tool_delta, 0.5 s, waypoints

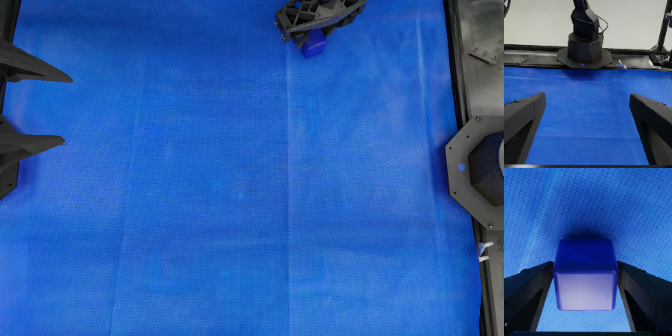R 136 644 392, 0 100 1, 91 0 41, 41. L -182 360 137, 100 2 -1, -1 -4 -100, 56. Camera 677, 4 98 21, 100 -4 0

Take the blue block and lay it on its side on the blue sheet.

R494496475499498499483 L493499504500501500500
